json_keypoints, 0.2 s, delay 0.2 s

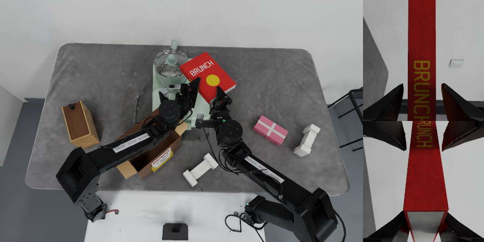R 395 -137 289, 100 8 -3, 3 0 100, 26. L 423 -64 288, 86 -51 -2, 3 0 100, 40. Camera 4 11 941, 39 -3 -92, 2 -100 4
{"right": {"points": [275.0, -146.1, 291.8, 394.0, -136.9, 265.8, 395.2, -136.7, 311.7]}, "left": {"points": [319.4, -2.7, 291.1, 423.6, -63.6, 318.1, 421.8, -63.9, 258.5]}}

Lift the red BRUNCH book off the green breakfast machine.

{"right": {"points": [275.0, -146.1, 291.8, 394.3, -136.8, 278.8, 394.9, -136.8, 298.8]}, "left": {"points": [319.4, -2.7, 291.0, 422.9, -63.9, 298.2, 422.3, -64.0, 278.2]}}
